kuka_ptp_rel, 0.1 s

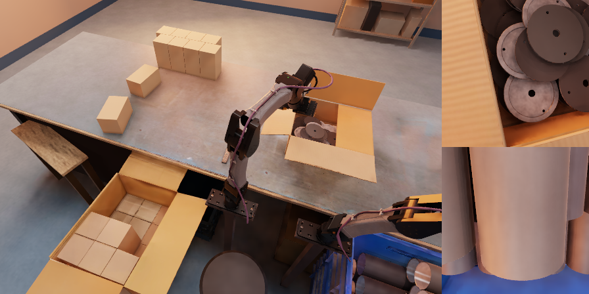R joints -107 115 106 -75 -3 -16, -110 -583 135, 2 -11 -99, -100 1 -2, 92. L joints -22 92 99 -62 0 -15, 371 42 270, 53 -21 -82, -16 -98 15, 92. Camera -488 50 975, 60 23 -77, 36 -93 0

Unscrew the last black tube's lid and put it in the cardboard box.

R: PTP_REL {A1 -0.01, A2 0.07, A3 0.07, A4 -0.03, A5 -0.04, A6 0.02}
R: GRIP(93.0)
L: GRIP(93.0)
